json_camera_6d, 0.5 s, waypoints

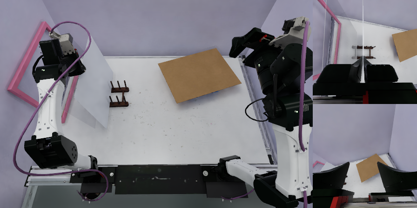R 286 -187 579, 4 -87 49, 95 19 24, 93. L -323 -162 830, 8 -42 90, 98 -14 -15, 1. Camera 946, 0 -51 -86
{"right": {"position": [0.286, -0.187, 0.579], "rotation": [0.303, -0.454, -0.838, 0.952, 0.185, 0.244], "gripper": 0.093}, "left": {"position": [-0.323, -0.162, 0.830], "rotation": [-0.195, -0.897, -0.397, 0.977, -0.145, -0.154], "gripper": 0.001}}

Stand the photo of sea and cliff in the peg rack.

{"right": {"position": [0.286, -0.187, 0.579], "rotation": [0.303, -0.453, -0.838, 0.952, 0.186, 0.244], "gripper": 0.093}, "left": {"position": [-0.323, -0.160, 0.837], "rotation": [-0.185, -0.879, -0.439, 0.981, -0.135, -0.142], "gripper": 0.000}}
